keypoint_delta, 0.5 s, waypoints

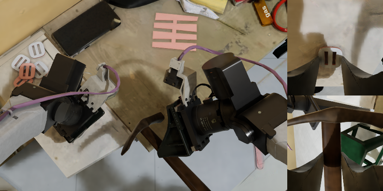R 42 741 155, -81 59 -6, 47 70 53, 29. L -161 866 230, 22 96 18, 65 -1 -76, 37. Camera 882, 0 94 34, 100 0 0

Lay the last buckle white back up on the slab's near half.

R500500500513520515486480485 L500498500496500509510500492
